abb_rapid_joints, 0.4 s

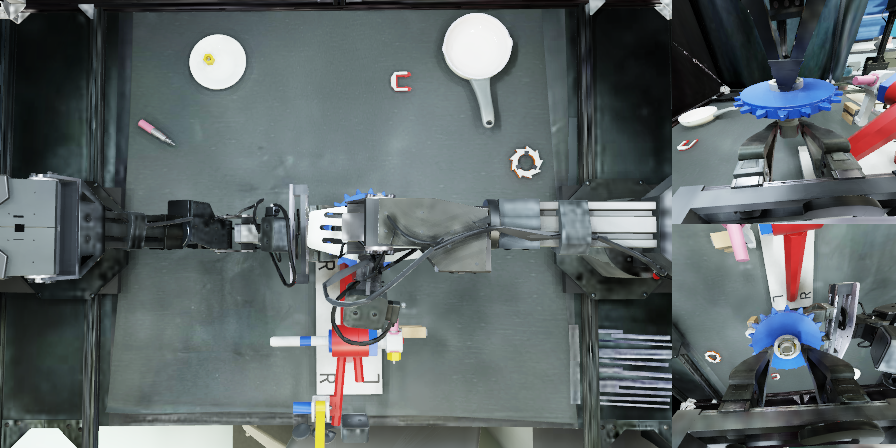R joints -2 13 -8 2 83 -85, 6 -41 175, -2 0 -100, 10 100 0, 40. L joints 1 26 44 0 -72 0, 7 -35 104, 0 -100 0, -100 0 0, 28. Camera -21 -3 832, 6 1 -100, 0 -100 -1
T_ROB_R: MoveAbsJ [-1.7,13.4,-7.9,1.6,83.5,-85.5], vmax, fine, tool0;
T_ROB_R: g_MoveTo 40.5;
T_ROB_L: MoveAbsJ [1.3,25.8,44.3,0.4,-71.9,-0.1], vmax, fine, tool0;
T_ROB_L: g_MoveTo 28.2;

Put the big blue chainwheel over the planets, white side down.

T_ROB_R: MoveAbsJ [-1.5,13.5,-7.6,1.6,83.1,-88.4], vmax, fine, tool0;
T_ROB_R: g_MoveTo 35.3;
T_ROB_L: MoveAbsJ [1.3,25.8,44.3,0.3,-71.9,-0.1], vmax, fine, tool0;
T_ROB_L: g_MoveTo 0.0;
